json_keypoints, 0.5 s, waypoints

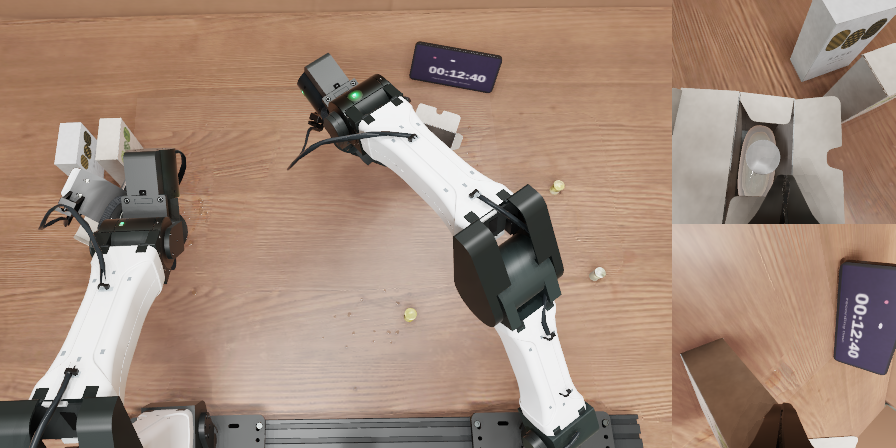R 467 -56 106, 48 -41 -77, 74 -28 61, 0. L 318 352 128, 41 56 -72, 89 -42 19, 0. Camera 31 36 905, 32 1 -95, -1 -100 -1
{"right": {"points": [408.7, -6.3, 199.3, 459.1, -52.9, 100.4, 474.0, -58.4, 112.6]}, "left": {"points": [268.2, 284.6, 214.4, 326.8, 347.4, 130.0, 309.1, 355.8, 126.3]}}

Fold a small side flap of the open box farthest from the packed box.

{"right": {"points": [402.6, -15.1, 216.6, 454.8, -59.7, 117.7, 469.5, -65.3, 130.1]}, "left": {"points": [262.7, 285.3, 202.2, 318.8, 346.0, 114.6, 301.1, 354.7, 111.6]}}
